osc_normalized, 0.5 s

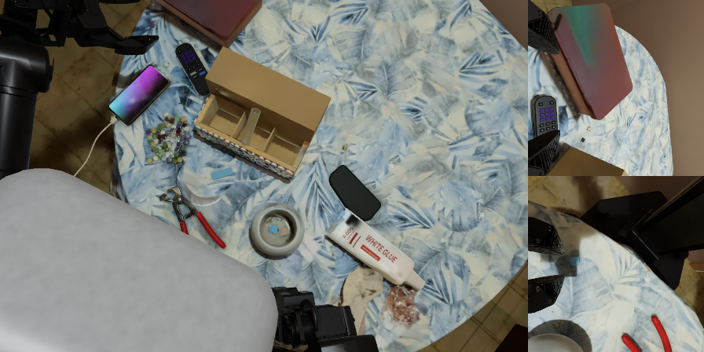R 117 -128 60, -18 18 -97, 69 72 0, 25. L 383 456 140, 77 -29 -57, -36 -93 -1, 92. Camera 187 -37 917, 13 12 -98, 67 -74 0

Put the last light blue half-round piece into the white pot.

[-0.029, 0.004, -0.088, -0.001, -0.006, 0.020, 0.45, 0.000, 0.000, 0.000, 0.000, 0.000, 0.000, -1.00]
